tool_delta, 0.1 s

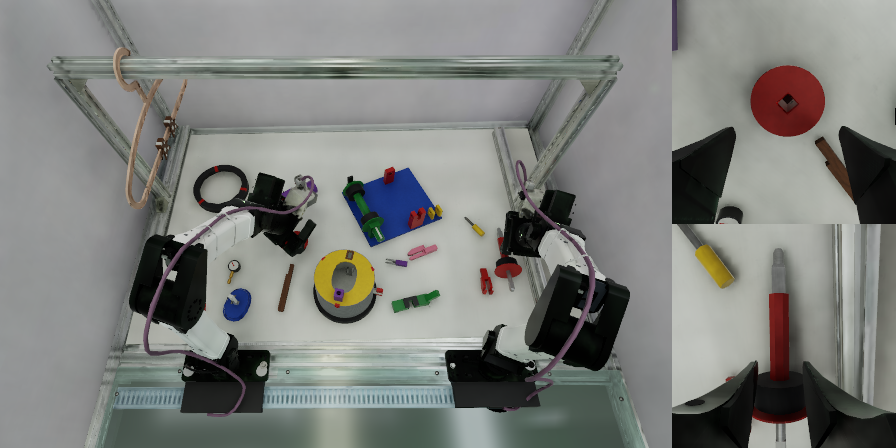R 415 902 454, 3 84 54, 99 5 -13, 38. L -155 905 490, 35 86 36, 72 -1 -69, 85. Camera 969, -3 86 51, 100 4 0

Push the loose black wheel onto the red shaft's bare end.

R503498503502502500501 L500500500500500500501
